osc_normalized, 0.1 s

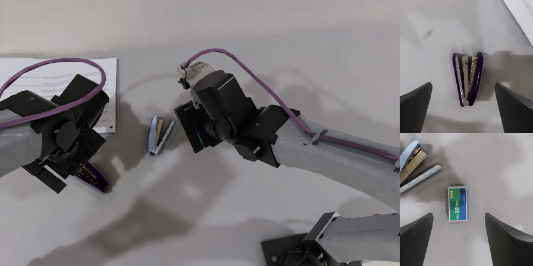R 289 -117 64, 59 27 -76, 42 -91 0, 63. L 244 150 55, 22 23 -95, 70 -71 -1, 78. Camera 7 -7 715, 38 -15 -91, -18 -98 8

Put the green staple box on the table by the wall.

[0.004, 0.006, -0.020, 0.000, 0.000, 0.000, -0.43, 0.003, -0.003, -0.006, 0.000, 0.000, 0.000, -0.78]
